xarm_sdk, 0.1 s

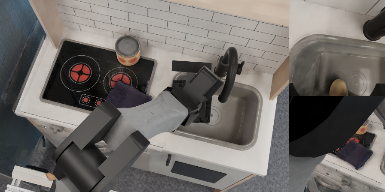R 375 -233 -40, 47 -13 -87, 8 -98 19, 47. Camera 61 -181 874, 34 9 -94, 25 -97 0
arm.set_servo_cartesian([375.4, -232.7, -39.6, 167.4, -26.9, 10.7])
arm.set_gripper_position(543)

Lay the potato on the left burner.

arm.set_servo_cartesian([375.9, -235.6, -40.7, 167.5, -27.5, 10.5])
arm.set_gripper_position(549)
